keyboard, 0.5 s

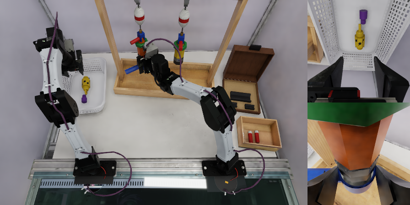R -70 736 671, -49 15 86, 87 1 50, 60. L -408 737 598, -7 92 39, -99 0 -17, 68. Camera 948, -2 87 50, 100 2 0

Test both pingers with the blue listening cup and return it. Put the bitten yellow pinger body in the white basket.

R> x14 L> r1 x1
